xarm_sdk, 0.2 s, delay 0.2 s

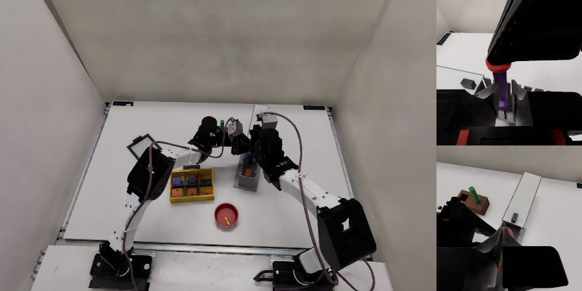R 435 -145 209, 94 16 -30, 17 -99 0, 0. L 436 -144 144, 5 -100 -3, -100 -5 -1, 18. Camera -127 -36 968, 56 3 -83, 4 -100 -1
right.set_servo_cartesian([435.2, -144.7, 208.9, -179.3, -72.8, 9.2])
right.set_gripper_position(0)
left.set_servo_cartesian([435.6, -143.7, 144.4, -162.7, -88.4, -104.3])
left.set_gripper_position(177)

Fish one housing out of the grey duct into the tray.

right.set_servo_cartesian([440.2, -143.6, 239.5, -174.1, -77.3, 4.1])
left.set_servo_cartesian([432.3, -140.5, 112.4, -220.4, -84.1, -46.7])
left.set_gripper_position(0)
